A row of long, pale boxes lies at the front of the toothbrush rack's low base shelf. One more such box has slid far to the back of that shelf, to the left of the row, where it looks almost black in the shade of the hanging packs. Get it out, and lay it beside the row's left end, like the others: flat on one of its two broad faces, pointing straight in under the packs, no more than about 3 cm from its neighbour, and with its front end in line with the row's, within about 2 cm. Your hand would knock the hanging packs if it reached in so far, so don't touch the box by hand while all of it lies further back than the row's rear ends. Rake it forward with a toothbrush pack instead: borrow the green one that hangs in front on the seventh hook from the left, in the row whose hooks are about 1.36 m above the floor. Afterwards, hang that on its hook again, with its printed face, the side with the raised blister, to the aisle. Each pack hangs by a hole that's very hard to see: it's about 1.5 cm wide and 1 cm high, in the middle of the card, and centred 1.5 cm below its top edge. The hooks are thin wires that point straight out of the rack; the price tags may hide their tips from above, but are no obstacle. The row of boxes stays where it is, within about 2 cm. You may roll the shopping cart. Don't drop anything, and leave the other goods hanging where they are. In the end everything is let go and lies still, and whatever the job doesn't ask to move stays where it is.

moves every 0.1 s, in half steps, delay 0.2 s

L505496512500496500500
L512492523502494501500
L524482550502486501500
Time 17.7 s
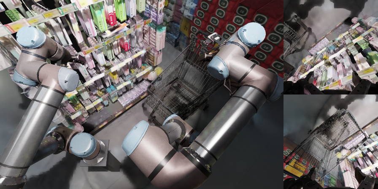C558 R588648388502587549400501502088 L409649388502588548400502502088

L537470575504480501500
L552456607506470502500
L566446634506462502500
L577438655507456504500
L585434670507452504500
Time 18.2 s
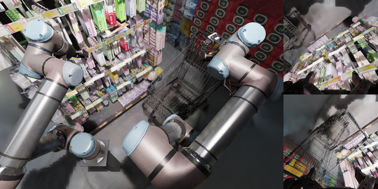C558 R588648388502587549400501502088 L413646396498587549400501493088

L590432678507450504500
L591432682507450504500
L593430683508450502500
L594430685510448503500
L594432685509448505500
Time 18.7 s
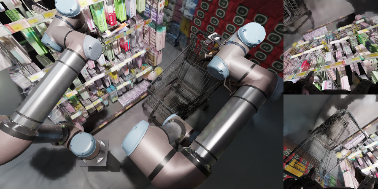C558 R588648388502587549400501502088 L425636421484585549405500469088

L594432685509448505500
L580436683507454504500
L568440681507458504500
L540452666506470502500
L517462650504480501500
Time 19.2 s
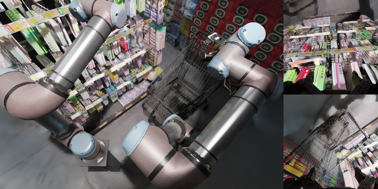C558 R588648388502587549400501502088 L438626449469583547416499445088

L500474620502488501500
L492482592
L491490560
L495494536
L496498520
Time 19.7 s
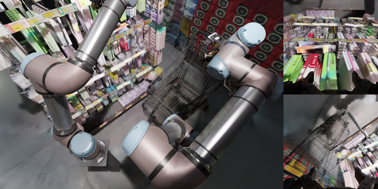C558 R588648388502587549400501502088 L442620470464582545423500437088

L499500510
L498500506
hold
hold
hold
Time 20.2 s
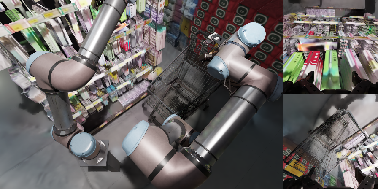C558 R588648388502587549400501502088 L441619473463582544423500436088

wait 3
L493502510
L484504522
L470506543500500500489
L456506559500500500489
L452506565500500500488
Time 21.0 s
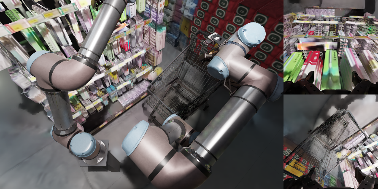C558 R588648388502587549400501502088 L440620475463582544423500436088

L450504564
L453502561
L455502557
L459500550
L463502545
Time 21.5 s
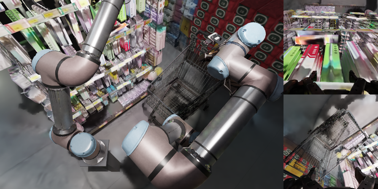C558 R588648388502587549400501502088 L433620484463582544423500436076

L473500533
L483500522
L490500512500500500464
L496500505500500500464
L497500503500500500464
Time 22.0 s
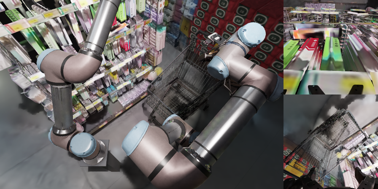C558 R588648388502587549400501502088 L428621490463582544423500436076

hold
L500500500500500500477
L500500500500500500480
L500500500500500500480
L500500500500500500480
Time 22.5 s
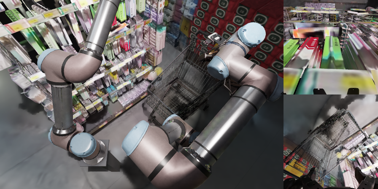C558 R588648388502587549400501502088 L428621490463582544423500436060

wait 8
L503498497
L506494494
L514492483
L521492473
L532492460
L539492449
L546494441
L550496434
L558504418
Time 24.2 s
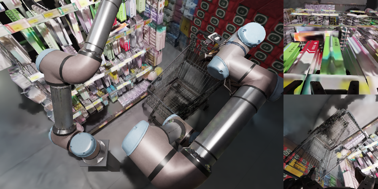C558 R588648388502587549400501502088 L431620486463582544423499436060

L563514400
L565540380499506502490
L562566364498510506490
L542608360494520513490
L523642361490530520490
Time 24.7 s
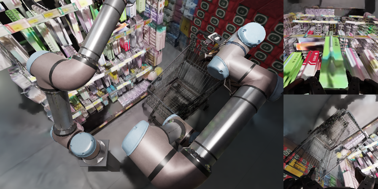C558 R588648388502587549400501502088 L440622473463582544422499437060

L508670364486538523490
L496686367483542526490
L491696369483546528490
L488700372482546530490
L486704378481548532490
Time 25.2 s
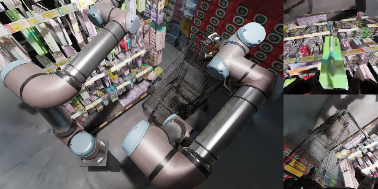C558 R588648388502587549400501502088 L445643453462581545414488450060

L487708383479550533490
L486712391476552534490
L488714398476554534490
L487716408473556538490
L489718415471558537490
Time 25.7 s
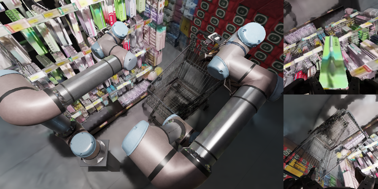C558 R588648388502587549400501502088 L443674435461580546408469475060

L491722424470558541490
L490724432468560542490
L492730439467562544490
L492732445465564545490
L491732449465564545490
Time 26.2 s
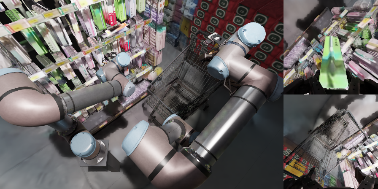C558 R588648388502587549400501502088 L442707423458578546414450508060

L491732449464564547490
L490732451464564547490
L492732451464564547490
L492732451462564547490
L492732451462566547490
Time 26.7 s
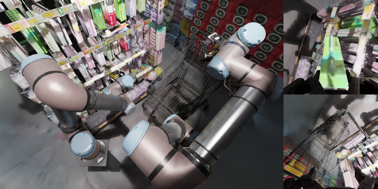C558 R588648388502587549400501502088 L441743416455577546437436545060

L492732451462566547490
L490734453464566547490
L490734453464564547490
L490734453464564547490
L491734457464562547490
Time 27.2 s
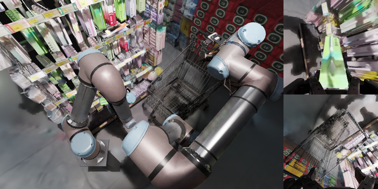C558 R588648388502587549400501502088 L441778409452574547473437573060

L488734458465560545490
L487734462466558546490
L484732465467556544490
L482728471470552543490
L479726474472548541490
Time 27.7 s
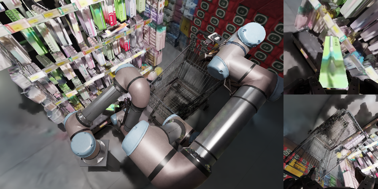C558 R588648388502587549400501502088 L440813403450572549513450586060

L478724478473546540490
L476722482475542540490
L475720486475540538490
L475720488477538539490
L472716489477538539490
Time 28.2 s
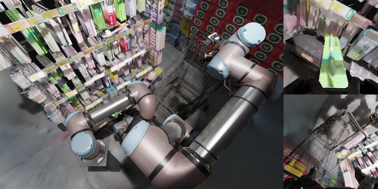C558 R588648388502587549400501502088 L437847399447568551544470585060

L473714492478536537490
L475692492481532534490
L477670495482528530490
L483632495486522523490
L487602496490518518490
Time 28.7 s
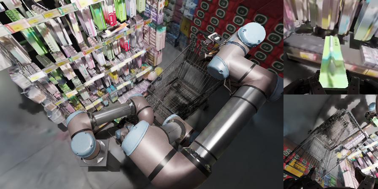C558 R588648388502587549400501502088 L433879398445564554563490577060

L492566498494512511490
L496538499496506507490
L498520499
L500508500
L500504500
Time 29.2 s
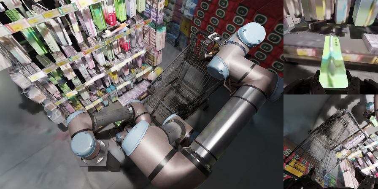C558 R588648388502587549400501502088 L431894397444562555570499572060

hold
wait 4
L484498503
L471498505501502498490
L440496510501504498490
L412494514499506497490
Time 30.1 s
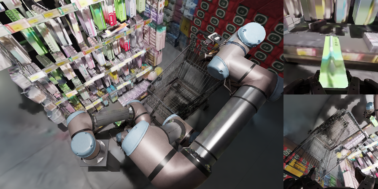C558 R588648388502587549400501502088 L431895398443562555570501572060

L378494520499506497490
L354492523497506497490
L338490526497508497490
L328490527497508497490
L323488528497508497490
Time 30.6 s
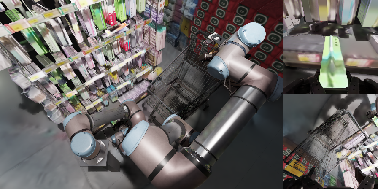C558 R588648388502587549400501502088 L417894400446563556572500570060

L319488527497508497490
L319488527499508497490
L319488527499508497490
L319490528500508500490
L318494530500508500490
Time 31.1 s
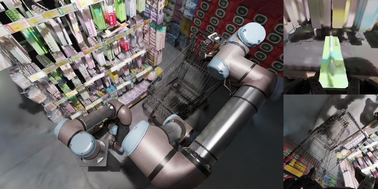C558 R588648388502587549400501502088 L391893404449566556574500567060

L319500535503506503490
L318504537505504504490
L325508537507502504490
L328510538507502504490
L360510531500502500490
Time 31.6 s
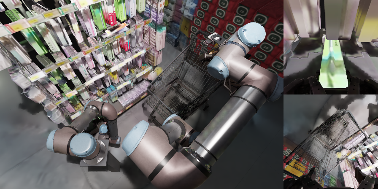C558 R588648388502587549400501502088 L364893409451566557576500564060

L390508524495500496490
L428504515487500489490
L457500511481500486490
L489496507483498486490
L513494498487496488490
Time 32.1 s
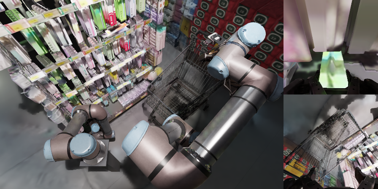C558 R588648388502587549400501502088 L345895413452567557577500564060

L542492492488492490490
L564488489490488491490
L566488490492488493490
L564488491494488494490
L539492502502492501490
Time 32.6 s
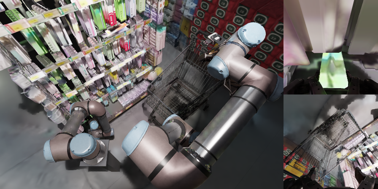C558 R588648388502587549400501502088 L348895412455574550575500566060

L517498514510496509490
L496504539512498510490
L483512560513498512490
L482510555503500503490
L488506544495500496490
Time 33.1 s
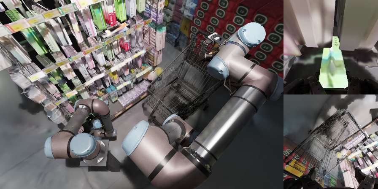C558 R588648388502587549400501502088 L353894413453573550572500569060

L504502527492498493490
L520496517492496491490
L548490509494490492490
L571490502492486491490
L588486501492482491490
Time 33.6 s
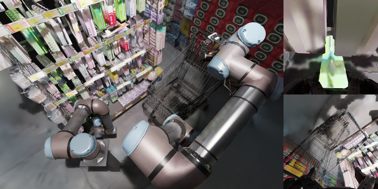C558 R588648388502587549400501502088 L352895419453574548572500570060

L597486499492480491490
L586486500494482494490
L573488500495486494490
L544492506501490503490
L522496509508494509490
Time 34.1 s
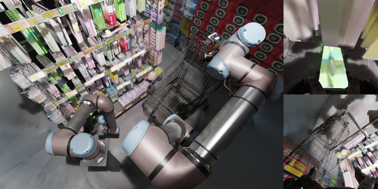C558 R588648388502587549400501502088 L364894419452578541566500576060

L509498511508496509490
L502500507506498508490
L501500504505500506490
hold
hold
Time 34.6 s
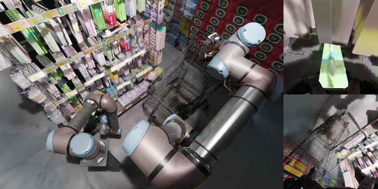C558 R588648388502587549400501502088 L368894420449576541563501578060

hold
hold
hold
hold
hold
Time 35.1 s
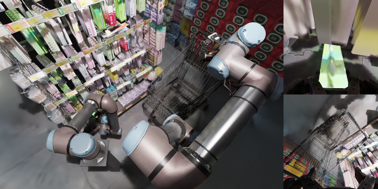C558 R588648388502587549400501502088 L368893420448575542563501577060

L490508499503504503490
L480514496506508506490
L466526495510516514490
L452536491513522519490
L444542491516526524490
L440546491517528524490
L437542501516526524490
L436536509514524521490
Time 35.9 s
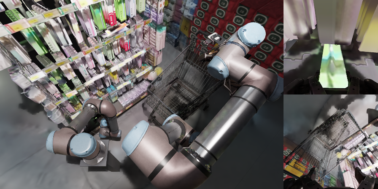C558 R588648388502587549400501502088 L363898420447568550570501572060

L438528524512520516490
L438522535508514513490
L446516537505510510490
L452512537504508508490
L466508527501504504490
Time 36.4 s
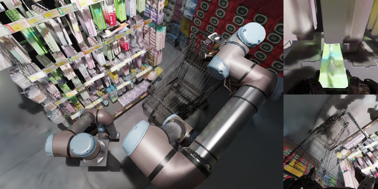C558 R588648388502587549400501502088 L354903422447559561577504563060

L477504518
L487502508
L492502504
L497502501
hold
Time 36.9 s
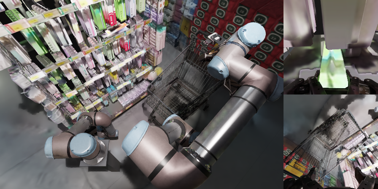C558 R588648388502587549400501502088 L349904426447557563579505561060

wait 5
L497500501
L497500503
L496500505
L496500507
L496500507
L496500507
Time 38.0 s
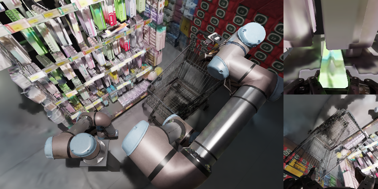C558 R588648388502587549400501502088 L349904426447557563579505561060

L496500507
L496500507
L496500507
L496500507
L496500507
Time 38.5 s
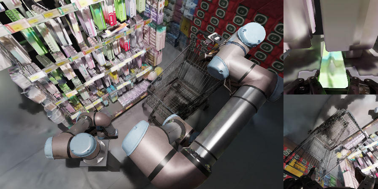C558 R588648388502587549400501502088 L348904427447557563579505561060

L496500507
L496500507
L496500507
L494500506
L494500506
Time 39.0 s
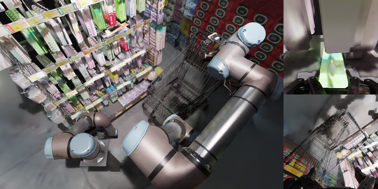C558 R588648388502587549400501502088 L348904428447557563579505561060

L496500505
L496500505
L496500505
L496500507
L496500507
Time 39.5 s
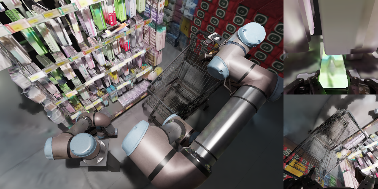C558 R588648388502587549400501502088 L347904429447557563579505561060

L496498507
L496498507
L496500507
L495498509
L496498507
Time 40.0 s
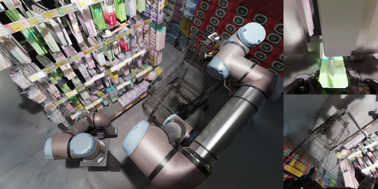C558 R588648388502587549400501502088 L346904430447557563579505561060

L496500507
L496500507
L496500507499502502490
L496500507
L498500508
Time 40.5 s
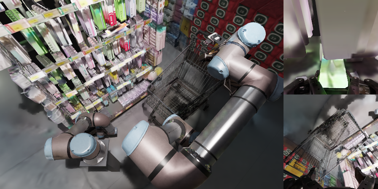C558 R588648388502587549400501502088 L346904431447557563579505561060

L498500508
L498500508
L499500508499506502490
L500498506499508504490
L502498507497510503490
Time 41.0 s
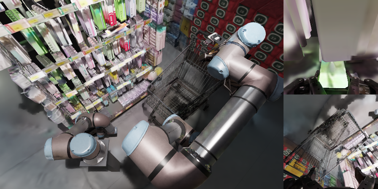C558 R588648388502587549400501502088 L345904432447557563579506561060

L504498508496512505490
L504498508499510504490
L503496505496514505490
L503496503496518507490
L503496499495522509490
